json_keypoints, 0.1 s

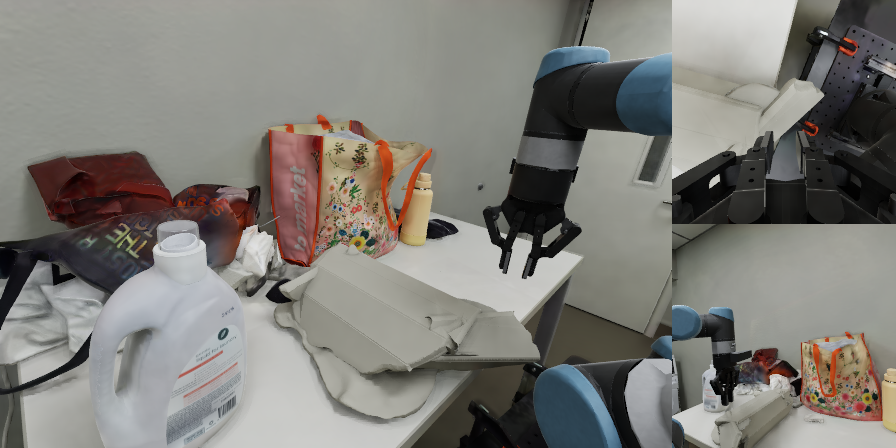R 232 38 239, 0 0 -100, -93 -38 0, 22. Camera 27 569 446, 74 -59 -32, -60 -80 8
{"arm": {"points": [232.2, 37.7, 359.0, 251.4, 45.4, 239.0, 212.8, 29.6, 239.0]}}

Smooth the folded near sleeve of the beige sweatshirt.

{"arm": {"points": [207.7, 46.4, 317.4, 223.3, 60.4, 197.4, 192.0, 32.1, 197.4]}}
